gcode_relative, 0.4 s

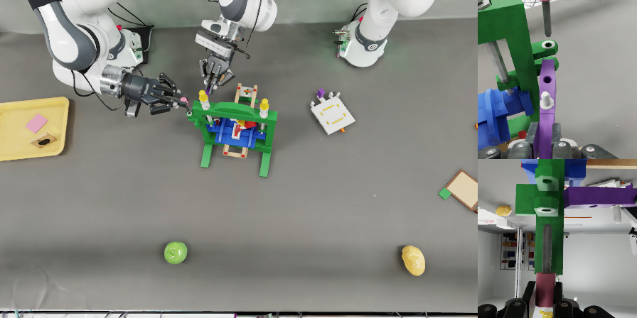R 388 -155 317, 17 95 -26, -98 17 0, 17. L 291 -95 215, 69 -40 -61, -50 -86 0, 13. Camera 827 39 1061, -32 -4 -95, 0 100 -4

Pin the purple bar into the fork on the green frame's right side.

T1 G91 G1 X0.0 Y0.0 Z0.0 A0.0 B0.0 C0.0 S0.0
T2 G91 G1 X6.7 Y-4.1 Z-3.8 A0.0 B0.0 C0.0 S0.0
